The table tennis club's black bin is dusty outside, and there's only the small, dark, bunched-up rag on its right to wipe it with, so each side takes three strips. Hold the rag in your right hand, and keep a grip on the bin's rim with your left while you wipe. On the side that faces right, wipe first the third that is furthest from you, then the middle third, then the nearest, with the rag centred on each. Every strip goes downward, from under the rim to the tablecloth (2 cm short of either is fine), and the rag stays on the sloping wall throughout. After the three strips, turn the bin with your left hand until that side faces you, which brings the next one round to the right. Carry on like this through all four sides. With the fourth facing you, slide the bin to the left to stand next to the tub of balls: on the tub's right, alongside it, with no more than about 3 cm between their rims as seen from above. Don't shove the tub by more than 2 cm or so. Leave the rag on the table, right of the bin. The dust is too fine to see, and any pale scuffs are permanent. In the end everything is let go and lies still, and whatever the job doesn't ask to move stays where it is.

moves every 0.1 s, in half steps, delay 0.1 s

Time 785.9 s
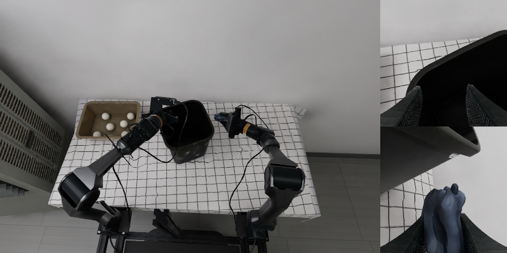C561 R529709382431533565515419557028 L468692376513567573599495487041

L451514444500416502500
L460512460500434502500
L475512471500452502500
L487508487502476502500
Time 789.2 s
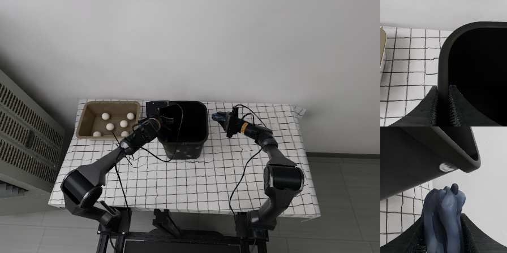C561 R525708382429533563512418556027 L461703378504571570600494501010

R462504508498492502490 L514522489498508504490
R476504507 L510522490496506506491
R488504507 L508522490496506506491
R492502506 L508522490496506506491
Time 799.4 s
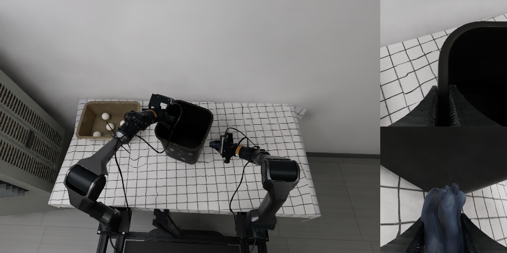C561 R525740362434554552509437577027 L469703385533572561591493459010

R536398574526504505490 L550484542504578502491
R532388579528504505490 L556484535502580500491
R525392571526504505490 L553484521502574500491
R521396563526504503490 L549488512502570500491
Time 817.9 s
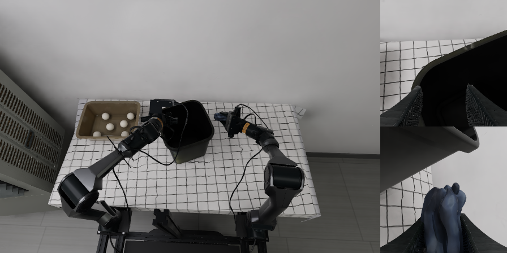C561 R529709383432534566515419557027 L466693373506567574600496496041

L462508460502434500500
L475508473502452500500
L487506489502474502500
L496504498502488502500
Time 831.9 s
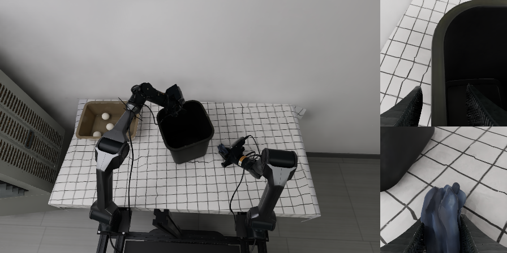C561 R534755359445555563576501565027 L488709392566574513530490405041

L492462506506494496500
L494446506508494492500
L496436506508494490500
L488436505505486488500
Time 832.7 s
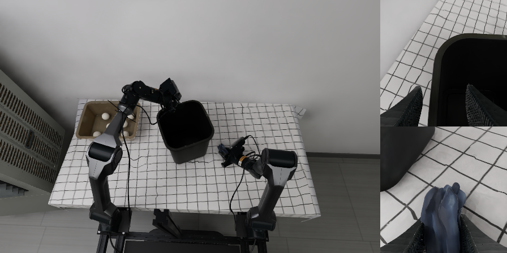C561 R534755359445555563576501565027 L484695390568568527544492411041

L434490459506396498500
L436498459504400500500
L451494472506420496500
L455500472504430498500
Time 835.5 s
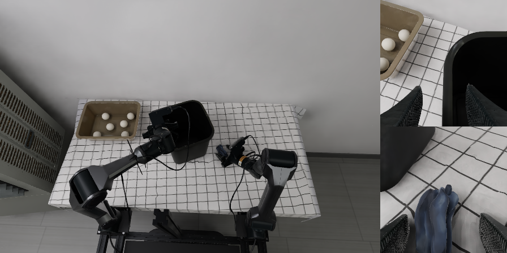C561 R534755359445555563576500565069 L460701366476569568594498535041

L502524500496502496460
L500514500498500496474
L498512498498500498490
L496512498496502500490
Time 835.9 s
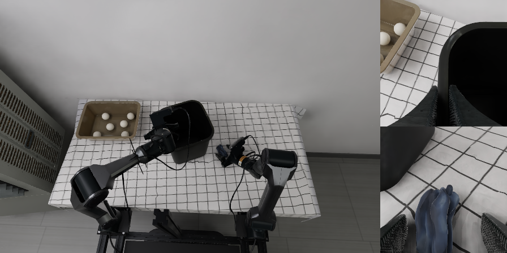C561 R534755359445555563576500565070 L461703366478570568593496535010

L496512498496502500490
R502478498 L494500510498510502490
R506456498 L493490520498520502490
R523426485 L492490538498536504490
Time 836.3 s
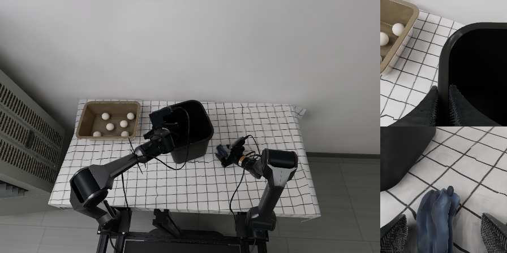C561 R534753359445554563575500566070 L461703367480570568594495533010

R539406472 L495492552498550504490
R542422466 L501494552500552502490
R539448468 L506496546500550502490
R523476479 L492498540500534502490
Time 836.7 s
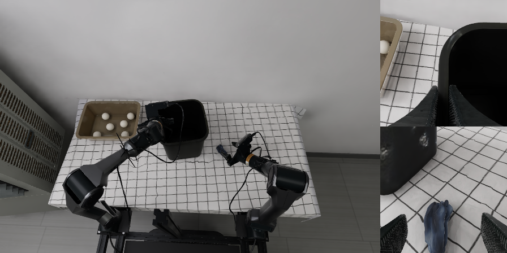C561 R539739355444553563575500566070 L458702376494571570599496513010

R514488491 L476498537500522502491
R506494498 L458500542500510500491
R506496502 L444498549500506502491
R504496502 L431496557
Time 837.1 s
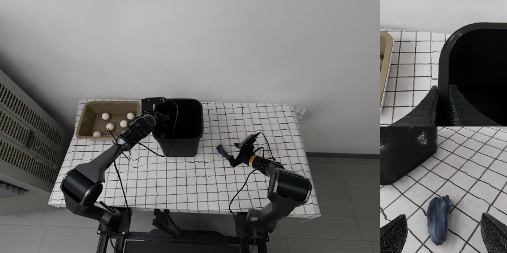C561 R541737353444554562575501567070 L454703382503572570600494501010

R504496502 L427496564
R504498502 L425494566
L427494568
L431496561
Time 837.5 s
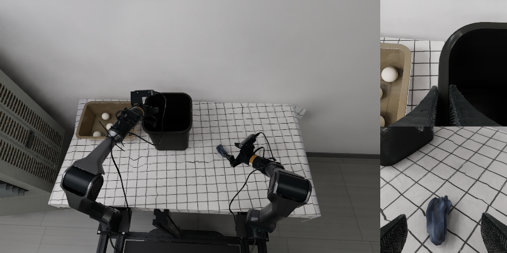C561 R541737353444554563575500566070 L442703392503572569600494501010

L437494559
L454500542
L469504530500502502490
L485502517500502502533
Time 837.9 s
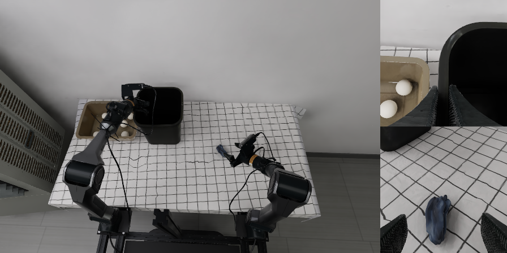C561 R542737353445554563575500566070 L433703400504572569600494501010

L493502512498502502533
L496500508500502502523
L500490506
L502484506
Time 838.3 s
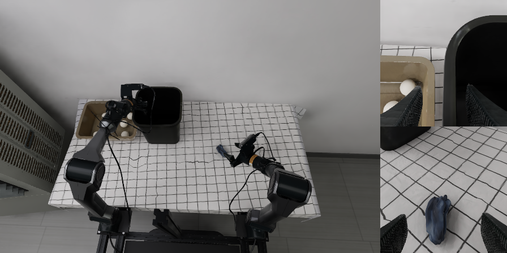C561 R542737353445554563575500566070 L431706401503574567600496500041

L502484506
L502484506
L502472502
L500462498
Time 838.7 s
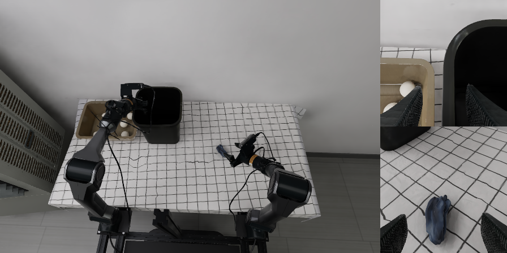C561 R542737353445554563575500566070 L431704402503573568600496499041

L497442482
L494426468
L492422448
L489426434
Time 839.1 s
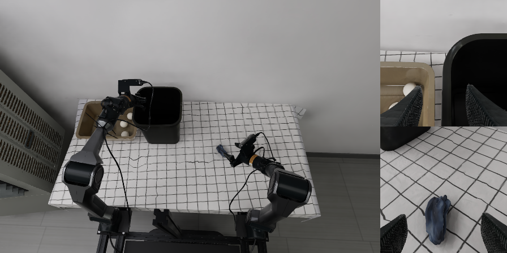C561 R542737353445554563575500566070 L431696399504573569600496499041

L489446440
L492466450
L495488470
L497502482
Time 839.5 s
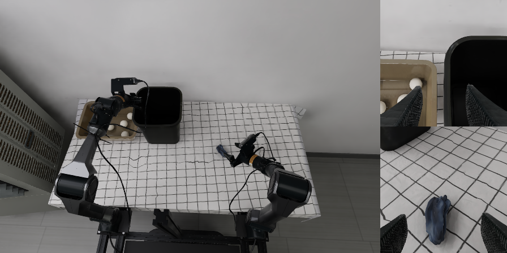C561 R542737353445554563575500566070 L430685392504571570600495499041

L498508490
L498508492
L498506492
L498506492
L500504492
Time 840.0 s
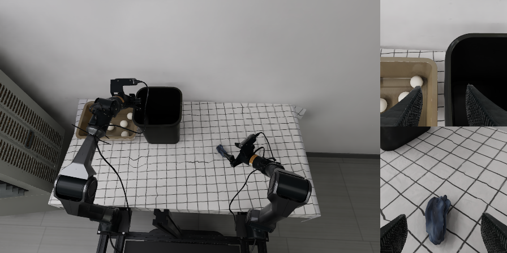C561 R542737353445554563575500566070 L429685391504572569600495499041

L500502496
hold
hold
hold
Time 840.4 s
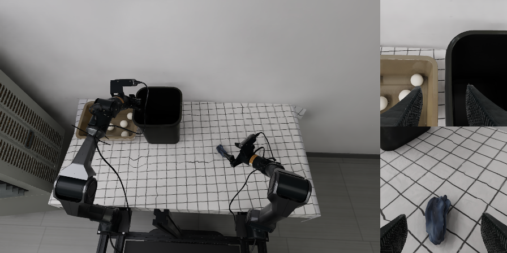C561 R542737353445554563575500566070 L429686390504572569600496499041

hold
hold
hold
hold
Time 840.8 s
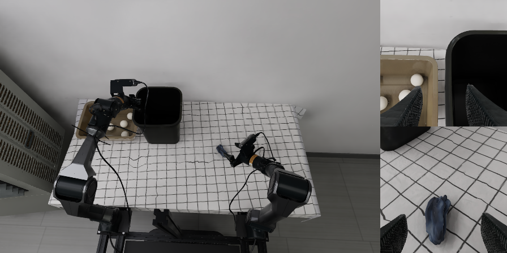C561 R542737353445554563575500566070 L429686390504572569600496499041

hold
hold
hold
hold
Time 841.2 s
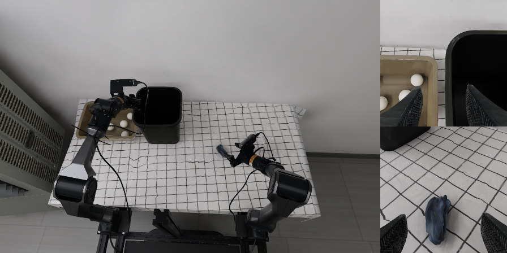C561 R542737353445554563575500566070 L429686390504572569600496499041

hold
hold
hold
hold
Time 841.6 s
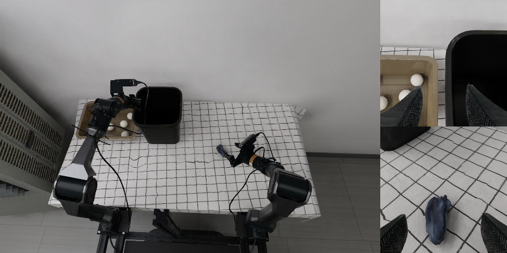C561 R542737353445554563575500566070 L429686390504572569600496499041

done
